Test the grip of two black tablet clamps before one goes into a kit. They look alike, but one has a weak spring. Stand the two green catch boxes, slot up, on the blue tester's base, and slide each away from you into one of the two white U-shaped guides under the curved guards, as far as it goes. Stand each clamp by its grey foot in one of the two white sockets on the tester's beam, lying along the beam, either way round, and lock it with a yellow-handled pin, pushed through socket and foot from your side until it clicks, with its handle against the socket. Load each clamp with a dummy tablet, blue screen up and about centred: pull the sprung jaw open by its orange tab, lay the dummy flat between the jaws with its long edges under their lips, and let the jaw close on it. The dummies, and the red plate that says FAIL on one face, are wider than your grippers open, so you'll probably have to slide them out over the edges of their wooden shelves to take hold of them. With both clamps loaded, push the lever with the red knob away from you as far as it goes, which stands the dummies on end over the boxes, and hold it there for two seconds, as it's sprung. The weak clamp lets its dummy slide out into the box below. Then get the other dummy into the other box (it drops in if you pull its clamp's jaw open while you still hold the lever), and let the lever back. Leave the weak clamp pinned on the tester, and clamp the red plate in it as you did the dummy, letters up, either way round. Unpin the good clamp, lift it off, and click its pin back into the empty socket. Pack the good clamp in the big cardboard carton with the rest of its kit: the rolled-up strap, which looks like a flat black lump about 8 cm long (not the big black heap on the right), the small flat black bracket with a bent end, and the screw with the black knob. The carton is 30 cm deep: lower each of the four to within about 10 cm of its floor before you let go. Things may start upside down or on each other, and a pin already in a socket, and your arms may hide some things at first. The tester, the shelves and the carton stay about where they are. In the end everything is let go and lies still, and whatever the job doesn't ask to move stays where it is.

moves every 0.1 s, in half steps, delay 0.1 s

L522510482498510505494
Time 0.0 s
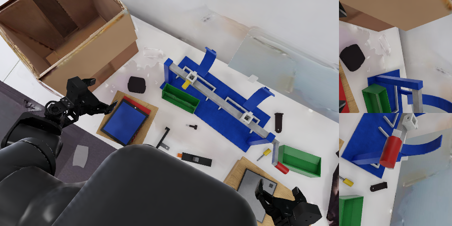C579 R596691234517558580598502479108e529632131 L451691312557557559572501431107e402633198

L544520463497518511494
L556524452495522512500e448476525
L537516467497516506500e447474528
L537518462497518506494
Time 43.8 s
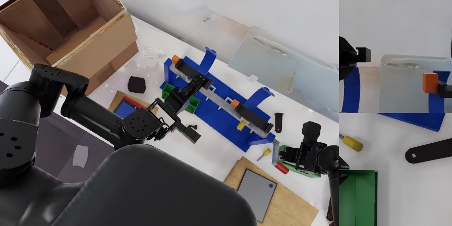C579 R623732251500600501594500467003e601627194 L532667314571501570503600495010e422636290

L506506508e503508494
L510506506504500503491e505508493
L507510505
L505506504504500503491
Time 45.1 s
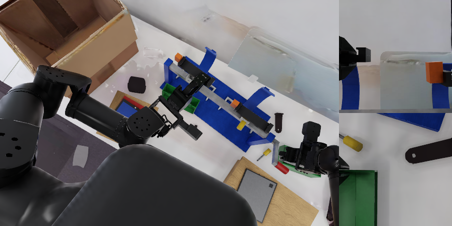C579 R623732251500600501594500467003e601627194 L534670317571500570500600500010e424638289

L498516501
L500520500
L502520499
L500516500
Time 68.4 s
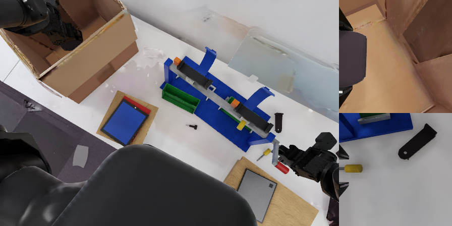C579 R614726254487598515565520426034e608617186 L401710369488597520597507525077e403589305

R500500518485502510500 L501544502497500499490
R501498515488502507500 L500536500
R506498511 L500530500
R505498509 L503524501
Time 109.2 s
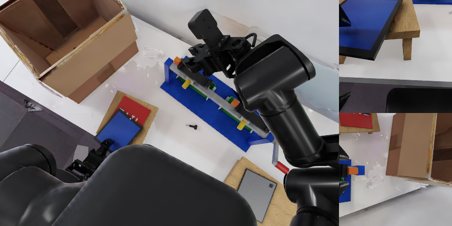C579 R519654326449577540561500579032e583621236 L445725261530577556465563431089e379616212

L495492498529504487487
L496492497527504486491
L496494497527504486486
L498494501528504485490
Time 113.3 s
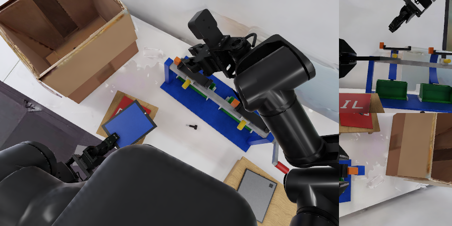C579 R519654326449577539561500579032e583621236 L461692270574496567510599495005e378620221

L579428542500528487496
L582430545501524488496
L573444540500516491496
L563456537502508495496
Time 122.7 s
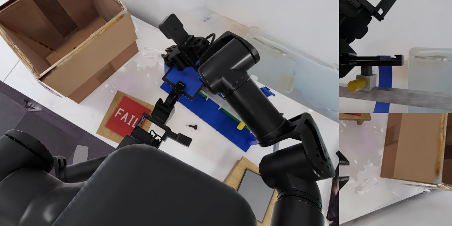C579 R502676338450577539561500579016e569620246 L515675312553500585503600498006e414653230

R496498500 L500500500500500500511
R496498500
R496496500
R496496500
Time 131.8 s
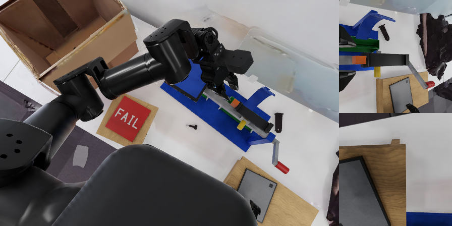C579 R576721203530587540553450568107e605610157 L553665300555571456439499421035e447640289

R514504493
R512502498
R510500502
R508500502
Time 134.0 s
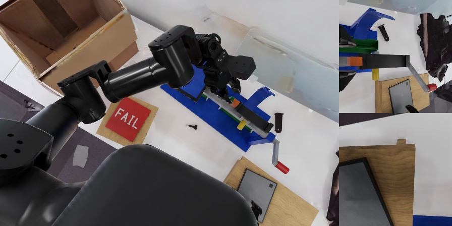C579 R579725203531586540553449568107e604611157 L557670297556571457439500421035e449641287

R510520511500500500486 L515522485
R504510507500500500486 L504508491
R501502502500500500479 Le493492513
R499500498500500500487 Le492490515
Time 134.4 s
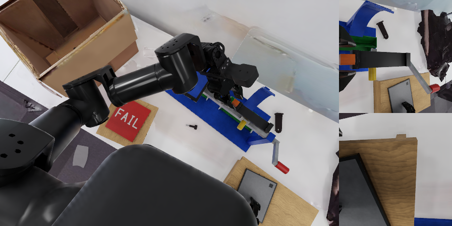C579 R580728205531586540553449568094e604614158 L560674294555571456439499421035e451642285

R489502479500500500490 L497502504
R480504458498500501493
R472508442495500503495
R469510433493500504500
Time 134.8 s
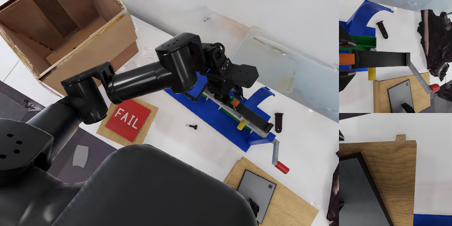C579 R578727203533584543552446566086e603613157 L560674294555571457439499421035e450641287

R468508431493500504500
R469508428492500502500 Le495492512
R469510428492500502500 Le493490513
R469510433493500504500
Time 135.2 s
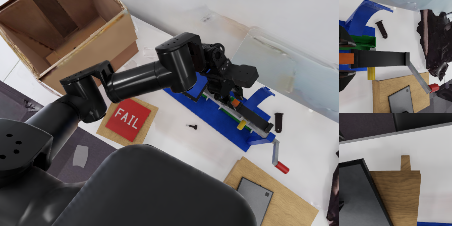C579 R575727194533584543551446567085e602613155 L560674294556571456439499421035e450641288

R477508449493502504500
R484498461491502505506
R490486472493500504506
R497484486507500492496
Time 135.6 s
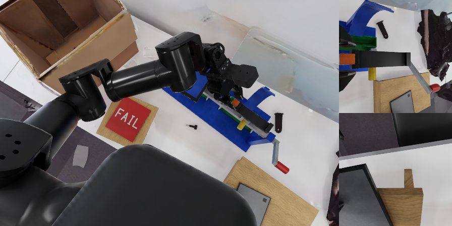C579 R571727188531586541553448568088e601614153 L559674294555571457439499421035e450640289

R505488502522500482495
R501496497525500480489e472530481 Le497492511
R502496499525500480492e468530478 Le495490512
R501496497524500481487
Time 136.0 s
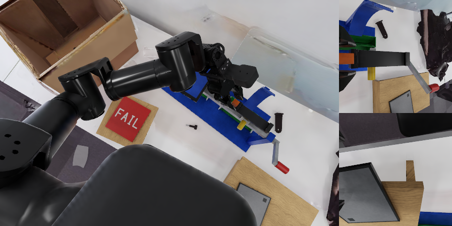C579 R572724188542573554545432558081e598617151 L560674294555571456439499421035e449639289

R503494501525500480491
R504496503527500479487
R503496501525500480491
R504496503525500480486e455528474
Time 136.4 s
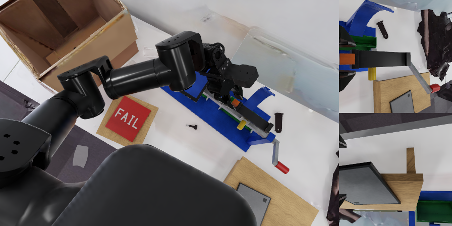C579 R573722189552554567533416542066e591623148 L559674294555571457439499421035e449639290

R505496504525500480490e448528471
R504498495525502478485
R504498498525502478490
R503496501527500479485
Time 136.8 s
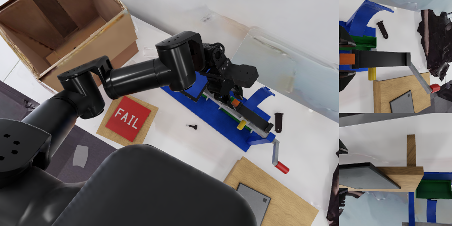C579 R574720191559528576517404522047e579630143 L559674294555571457439499421035e449639290

R504496495527502479489 Le496492509
R506498490525504478484 Le497490511
R507496492525504478489
R506498490513504486494
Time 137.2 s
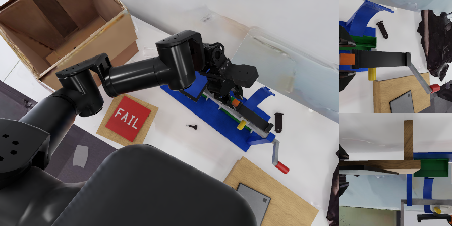C579 R574719192560505580504400503031e566635138 L559674294555571457439499421035e448638291

R508502489500504496500
R504500498
hold
hold
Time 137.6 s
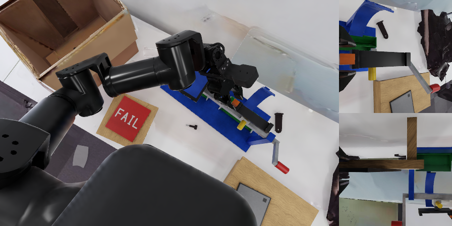C579 R574719191562500579500400500028e559636137 L559674294555571457439499421035e448638292

hold
R502500499500500500472 L500500500498498501474
R502500499500500500472 L500500500498498501474
R500500500500500500483 L502498499500500500482
R500500500500500500495 L502498499499500498493
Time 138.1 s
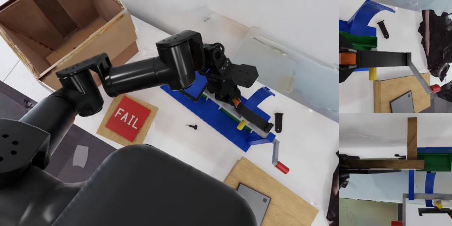C579 R574719191562500579500400500005e559636136 L559675295555571457439498421016e448638292

R500500500500500500495 L502498499499500498494
R500500500500500500495 L502498499500500500494
hold
hold
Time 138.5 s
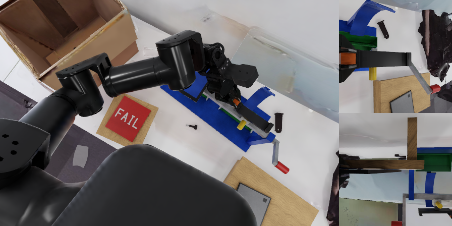C579 R574719191562500579500400500005e559635136 L559675295555571457439498420016e448638292

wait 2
R499470503 L496498505
R498440505 L488500511
R497428504502498504495 L482500514
R491438521503496510495e503446458 L480502517
R484446538503496514495e493454461 L480500517
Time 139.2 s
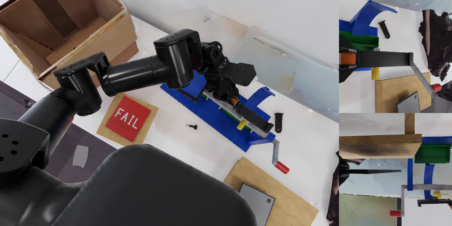C579 R574708193560501580502400500005e564628131 L558675296555571456439499421016e447637292

R485444540506498515495 L480500517
R491464525505498509495 L487500514
R491466530505496509495e500478487 L486500512
R484460542505496513495e501472484 L482502517
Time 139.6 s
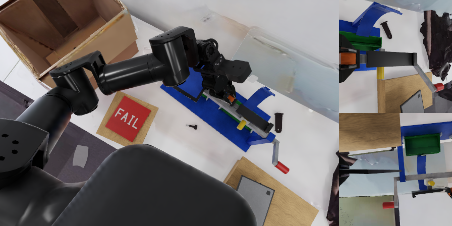C579 R571700200558504581511401498005e565621126 L555675298555571456439499421016e445637292

R482448548507496517495 L478502518
R489466531504496512495 L484500513
R489466531505496509495 L491500509
R484458542505496513495 L495500507
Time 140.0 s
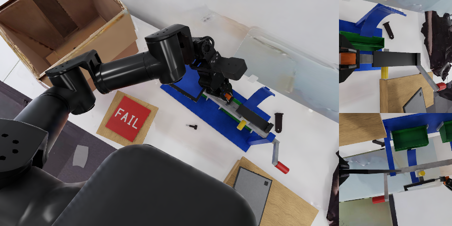C579 R568692208555507583520402495005e567617125 L553675299555571456439499421016e443637293

R482448552507494517495e513480495 L495500507
R489468531504496512495e504486495 L494500506
R489468531506496511495 L494500506
R484458542505494513495 L495500507
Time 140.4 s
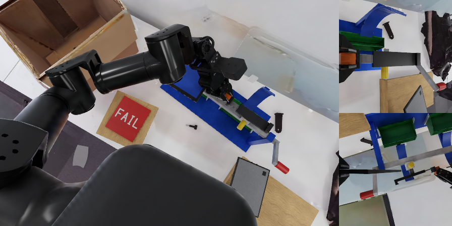C579 R565684216552510585530405493005e569614124 L553675299555571456439499421016e443637293

R482448552507494517495 L495500507
R490466532504498512495 L495500507
R490466532506498511495 L495500507
R484460542505496513495 L495500507
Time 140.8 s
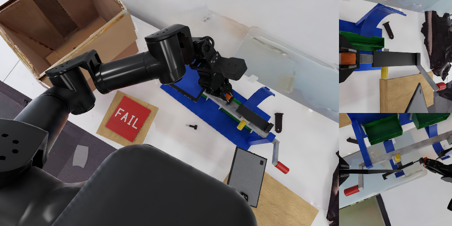C579 R562677224548512587539408491005e572612125 L553675299555571456439499421016e443637293

R480448551507494517495 L495500507
R487466532506496511495 L495500507
R490466532506496511495 L495500507
R483458545504494516495 L495500507
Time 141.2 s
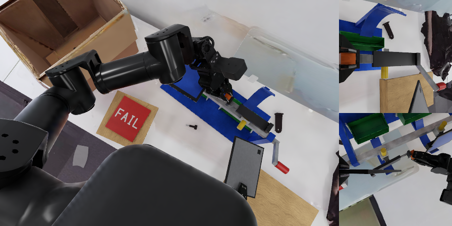C579 R559669232544514589548413490005e574612126 L553675299555571456439499421016e443637293

R481446553507494517495 L495500507
R490466532505498509495 L495500507
R497488511519506540495e497492495 L495500507
R498498501533512575495 L495500507
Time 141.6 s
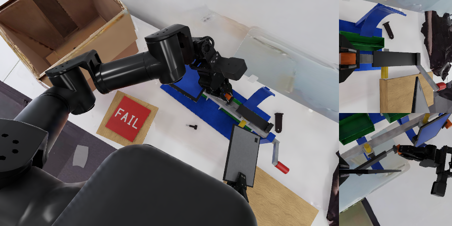C579 R556662239539515591560421487005e575613127 L553675299555571456439499421016e443637293

R508498498538516584495 L495500507
R509500500538516584495 L495500507
R506502499538516584495 L495500507
R504502500538514584495 L495500507
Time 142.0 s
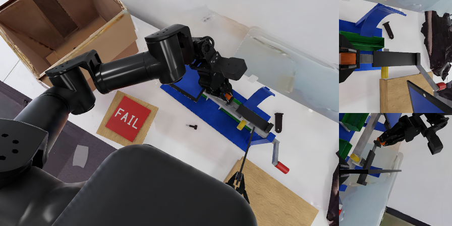C579 R556661239539515591591478464005e574613126 L553675299555571456439499421016e443637293

R502504499539514586495 L495500507
R500504500539516586495e448536496 L495500507
R500504500537516587495e452534498 L495500507
R500502500537516587495 L495500507
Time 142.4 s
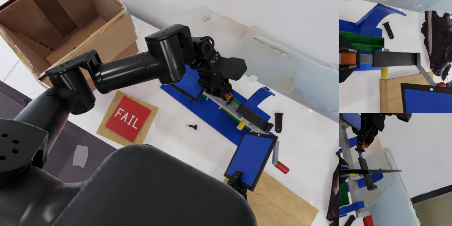C579 R557662239539515591578547459005e568619126 L553675299555571456439499421016e443637293

R497500499539514586495 L495500507
R494498501539514586495 L495500507
R496504531527508556495 L495500507
R501508563518504525495 L495500507
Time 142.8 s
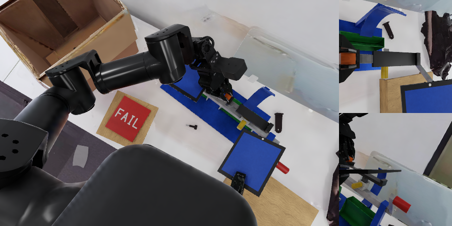C579 R557663240540515590531590471005e565625129 L553675299555571456439499421016e443637293

R508502562515502510495e476542524 L495500507
R509506559515502510495e475540525 L495500507
R513512563515504512495 L495500507
R510506558514504509495 L495500507
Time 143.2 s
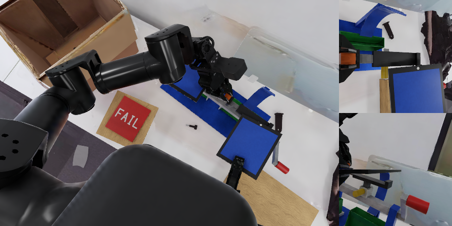C579 R558666252540511591520596480005e562633135 L553675299555571456439499421016e443637293

R511504560514504509495 L495500507
R510508562515504510495 L495500507
R510506558514502509495 L495500507
R506500533509502504495 L495500507
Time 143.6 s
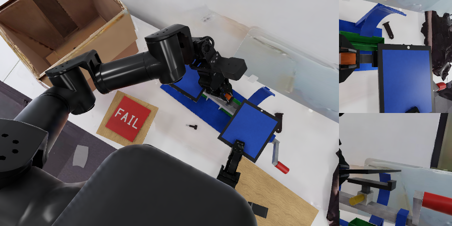C579 R560668264541506591512599488005e559641142 L553675299555571456439499421016e443637293

R507500526506502503495 L495500507
R504504529507502505495 L495500507
R507502530506502503495 L495500507
R504500525506502503495 L495500507
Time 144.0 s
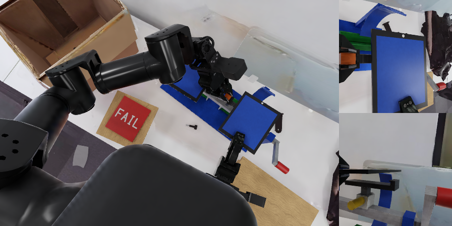C579 R560669269542503591508599493005e557645147 L553675299555571456439499421016e443637293

R504500520 L495500507
R504500516504500503495 L495500507
R505500513e488506504 L495500507
R503500514504500503495e487506505 L495500507
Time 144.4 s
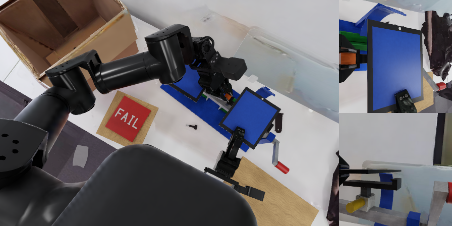C579 R561670273542502591506600495005e556647150 L553675299555571456439499421016e443637293

R504500512 L495500507
R504500512504502503495 L495500507
R502498508 L495500507
R500498504 L495500507
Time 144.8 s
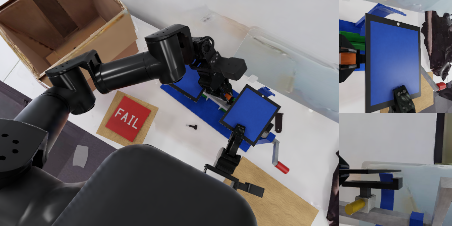C579 R561670275543501590504600497005e554648151 L553675299555571456439499421016e443637293

L495500507
L495500507
L495500507
L495500507
L495500507
L495500507
L495500507
L495500507
L495500507
L495500507
L495500507
R503508501499500498495 L495500507
R506516499498502496495 L495500507
R504518498 L495500507
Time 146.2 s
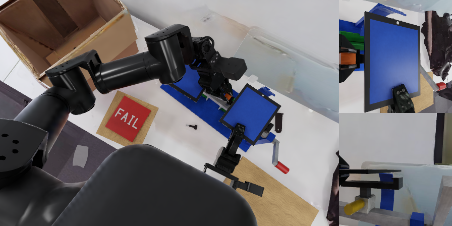C579 R562671276543500590505600497005e553648151 L553675299555571456439499421016e443637293

R502518499 L495500507
R502518499 L495500507
R502518499 L495500507
R502512499 L495500507
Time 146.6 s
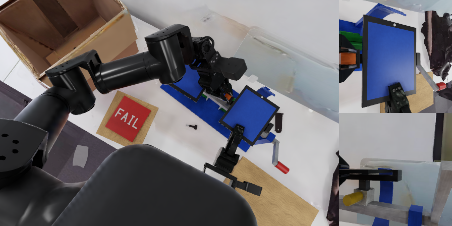C579 R562675275544501590505600497005e553649152 L553675299555571456439499421016e443637293

R502504499 L495500507
R500500500500500500514 L495500507
R500502500500500500513 L495500507
R500502500500500500511 L495500507
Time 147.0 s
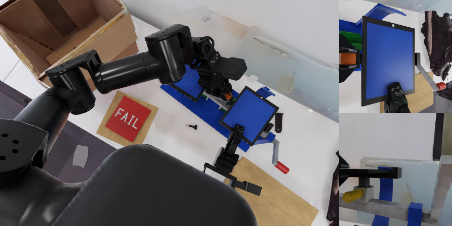C579 R562675275544500590506600497010e552649152 L553675299555571456439499421016e443637293

L495500507
L495500507
L495500507
L495500507
L499500503
L506500499
L509500495
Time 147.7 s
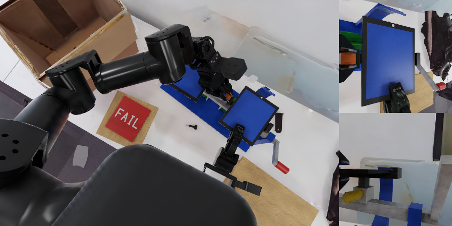C579 R562675275544500590506600497017e552649152 L553675299555571456439499421016e443637293

L507500496
L505500497
L505500497
L507500496
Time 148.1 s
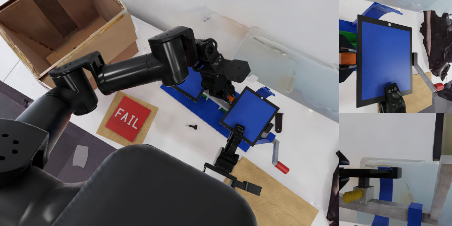C579 R562675275544500590506600497017e552649152 L555675297555571456439499421016e445637292

L507500496
L504500500
hold
hold
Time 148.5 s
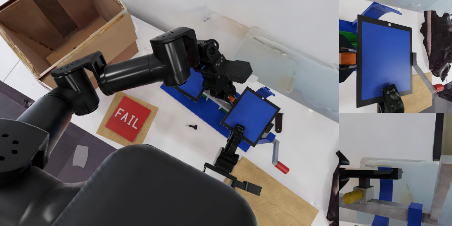C579 R562675275544500590506600497017e552648152 L556675297555571457439498420016e445637292

hold
R494498472496502502500 L502498499501500497520
R489498440496502505500 L502498499501500497520
R483498425496502505500 L499500498500502500515
R506494431490506507512 L487482509
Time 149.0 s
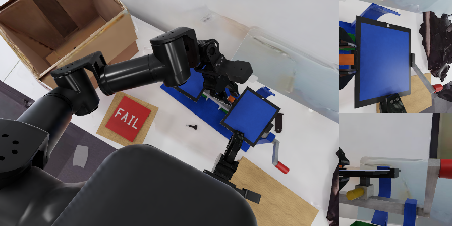C579 R561675268545503589504600495017e553646147 L556674297556571457439499421033e445637292

R527490436486510512512 L477462517
R541484440486512512508e508458451 L473452526
R527488461490508507500e500472466 L482468517
R530488462489508508509 L488460511
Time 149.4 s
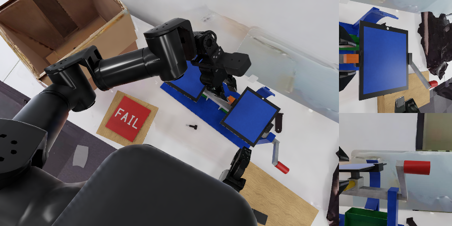C579 R566674256550515586495599486029e555638137 L553668300555571456439499421034e443635295

R540486452484510513509 L489444508
R548480445484512513506 L490430512
R549482451482510514505 L493458508
R546484460482508514500 L497486504
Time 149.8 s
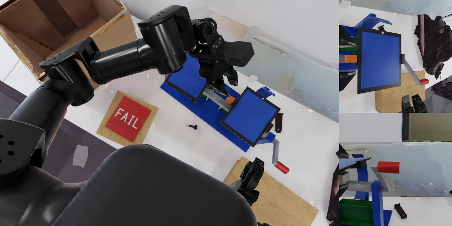C579 R574672246554529579485596475038e559631132 L551657301555571456439499421034e443632297

R540482470486506512500e526464481 L496502502
R526486481490504507500e513476486 L496504502
R524488485491504505500 L496504502
R525490487492504506500 L496504500
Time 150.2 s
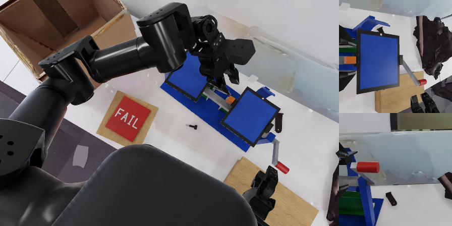C579 R580670241554542573475591466041e564624128 L551656301556571457439500421034e443632298

R522488491494502506500 L496502500
R519490492493502504500 L496502500
R517492493495502503500 L496502500
R513490495496502502500 L496502500
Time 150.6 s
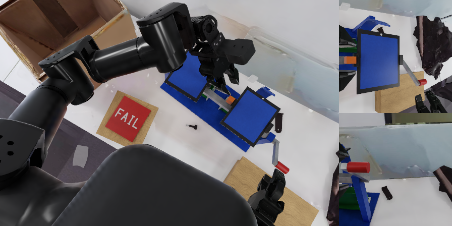C579 R585668239553549570471587461041e569621128 L551656301556571457439500421035e443632298

R512494493495500503500 L496504502
R513492495496500502500
R513492495496502502500
R509494495
